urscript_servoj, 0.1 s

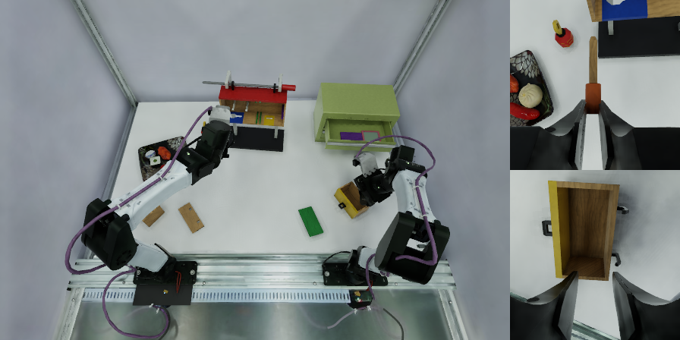R joints -22 76 52 -54 -19 -51, 232 -364 87, 31 23 -92, 53 -85 -3, 39. L joints -37 83 67 -21 -30 -12, 372 136 217, 87 -1 -50, -8 -99 -13, 14. Camera -174 2 951, 51 1 -86, 1 -100 -1
servoj([-0.3783, 1.3313, 0.9039, -0.9394, -0.3360, -0.8869]) # right
rq_move(144) # right
servoj([-0.6390, 1.4459, 1.1717, -0.3580, -0.5272, -0.2032]) # left
rq_move(214) # left

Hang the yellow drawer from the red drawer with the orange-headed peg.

servoj([-0.3219, 1.4191, 1.0257, -1.0085, -0.2320, -0.8378]) # right
rq_move(145) # right
rq_move(255) # left
